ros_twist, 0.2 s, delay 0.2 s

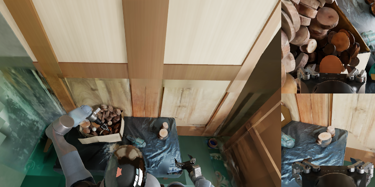R 304 -331 179, 79 22 -57, 28 -96 3, 104. L 542 274 106, -5 -48 -88, -66 -64 39, 85. Camera -99 -56 1296, 68 3 -74, 4 -100 -1

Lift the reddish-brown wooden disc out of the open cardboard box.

right_twist: {linear: {x: 0.013, y: 0.029, z: 0.010}, angular: {x: 0.20, y: 0.07, z: -0.01}}
right_gripper: {position: 0.086}
left_twist: {linear: {x: 0.000, y: 0.001, z: 0.002}, angular: {x: 0.00, y: 0.00, z: 0.00}}
left_gripper: {position: 0.046}
